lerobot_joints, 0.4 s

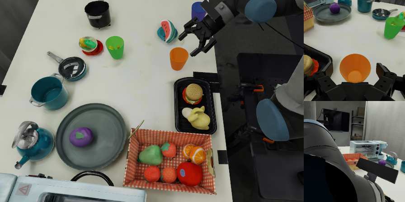R joints -258 -73 128 -123 -41 -118, 395 -303 118, 69 41 -60, 50 -86 -1, 85. Camera 499 274 750, 2 -46 -89, -100 -7 1
{"j1.pos": -257.7, "j2.pos": -72.5, "j3.pos": 128.1, "j4.pos": -122.9, "j5.pos": -40.6, "j6.pos": -118.2, "grip.pos": 100}

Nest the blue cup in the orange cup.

{"j1.pos": -257.9, "j2.pos": -72.7, "j3.pos": 127.9, "j4.pos": -123.0, "j5.pos": -40.9, "j6.pos": -118.2, "grip.pos": 100}
